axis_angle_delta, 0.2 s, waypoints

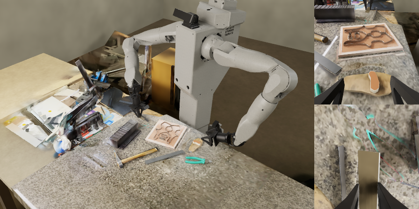R 397 -141 55, -5 18 -98, 98 19 -1, 24. L 216 341 118, 35 -88 -33, -93 -37 1, 62. Camera 1234 1320 1295, -46 -68 -56, -83 56 0

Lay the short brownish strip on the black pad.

right position: 0.8 -4.2 0.0; rotation: -0.05 -0.31 -0.95 0.9; gripper: 0.0
left position: 0.0 0.0 -0.1; rotation: 0.79 -0.02 -0.61 0.6; gripper: 6.3
